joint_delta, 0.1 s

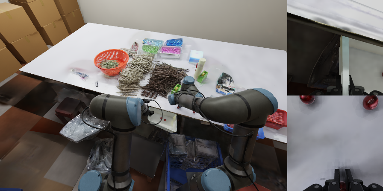R joints -75 -116 -106 -48 91 70, 593 -277 19, 0 -1 -100, -81 -58 0, 12. L joints -101 -128 -115 -10 76 -7, 557 -5 -70, 24 -30 -92, -13 -95 28, 11. Camera -97 31 987, 64 1 -76, -1 -100 -2

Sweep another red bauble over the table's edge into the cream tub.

R515508485508500516501 L500500500500500500489
